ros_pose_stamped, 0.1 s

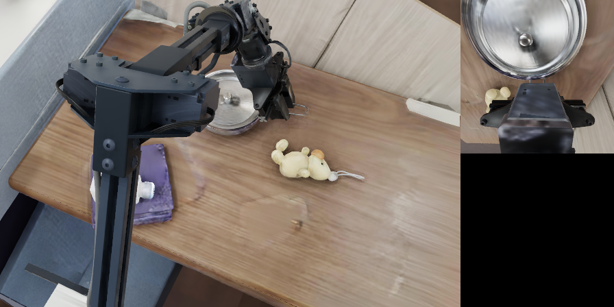R 406 -14 34, 2 -40 -92, 100 7 -1, 18. Camera -4 -120 617, 46 21 -86, 41 -91 0
pose: {position: {x: 0.4059, y: -0.0138, z: 0.0342}, orientation: {x: 0.666, y: 0.717, z: -0.144, w: 0.146}}
gripper: {position: 0.0176}

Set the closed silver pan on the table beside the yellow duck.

pose: {position: {x: 0.4071, y: -0.0121, z: 0.0295}, orientation: {x: 0.669, y: 0.715, z: -0.138, w: 0.153}}
gripper: {position: 0.0000}
